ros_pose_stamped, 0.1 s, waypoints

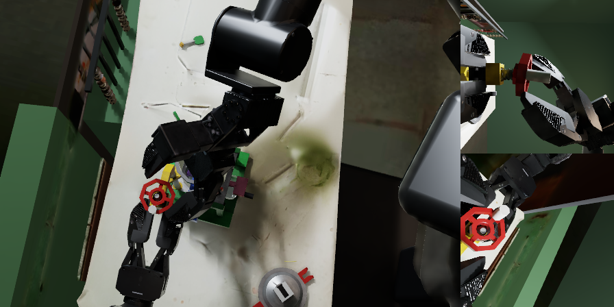R 467 60 299, 52 49 -70, 69 -72 0, 67. L 468 66 242, 5 -99 15, -100 -5 -1, 17. Camera 304 198 1105, 8 -29 -96, -97 -26 0
right_pose: {position: {x: 0.4674, y: 0.0597, z: 0.2995}, orientation: {x: -0.855, y: -0.342, z: -0.362, w: 0.144}}
right_gripper: {position: 0.0668}
left_pose: {position: {x: 0.4683, y: 0.0664, z: 0.2417}, orientation: {x: 0.471, y: -0.453, z: 0.551, w: 0.520}}
left_gripper: {position: 0.0168}

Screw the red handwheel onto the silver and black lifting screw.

right_pose: {position: {x: 0.4599, y: 0.0543, z: 0.3223}, orientation: {x: -0.855, y: -0.344, z: -0.361, w: 0.140}}
right_gripper: {position: 0.0610}
left_pose: {position: {x: 0.4683, y: 0.0662, z: 0.2410}, orientation: {x: 0.472, y: -0.450, z: 0.549, w: 0.523}}
left_gripper: {position: 0.0031}
